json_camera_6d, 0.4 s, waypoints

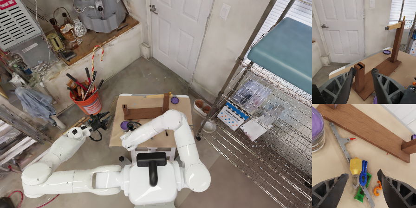R -111 190 1261, 18 -11 98, 85 -48 -21, 47. L -317 76 1155, 61 -47 64, 77 56 -31, 31. Camera 1283, 2 -50 -86
{"right": {"position": [-0.111, 0.190, 1.261], "rotation": [-0.489, -0.872, -0.002, 0.853, -0.478, -0.211], "gripper": 0.047}, "left": {"position": [-0.317, 0.076, 1.155], "rotation": [0.211, -0.677, -0.705, 0.766, 0.563, -0.312], "gripper": 0.031}}

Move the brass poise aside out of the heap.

{"right": {"position": [-0.118, 0.195, 1.264], "rotation": [-0.505, -0.863, 0.016, 0.839, -0.496, -0.223], "gripper": 0.048}, "left": {"position": [-0.317, 0.076, 1.155], "rotation": [0.210, -0.677, -0.705, 0.765, 0.563, -0.312], "gripper": 0.032}}
